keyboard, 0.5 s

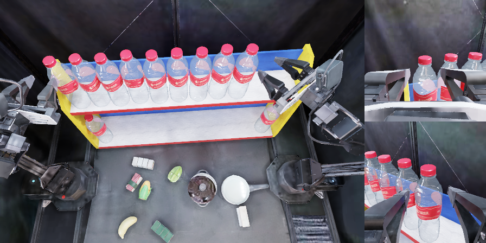R 216 486 366, -62 1 79, 79 0 62, 53. L -358 481 328, 15 0 99, 99 1 -15, 53. Camera 1038, -1 91 41, 100 1 0

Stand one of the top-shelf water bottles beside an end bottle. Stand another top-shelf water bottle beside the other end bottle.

R> a10 w12 x1 L> d3 w19 x1
